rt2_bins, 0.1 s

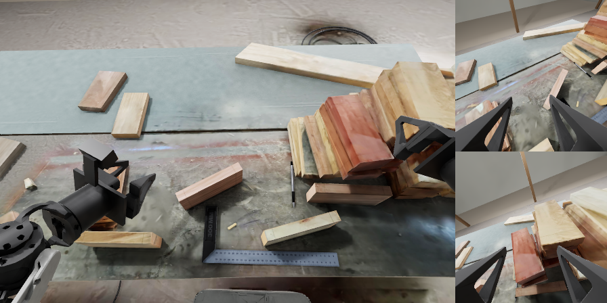R 456 -246 282, 94 0 -34, -11 -95 -31, 89. L 397 266 211, 78 -33 -54, -43 -90 -7, 63. Camera 219 67 613, 49 5 -87, 4 -100 -4

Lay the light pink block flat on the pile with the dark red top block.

0 128 128 128 128 128 128 3 124 128 120 130 134 115 74
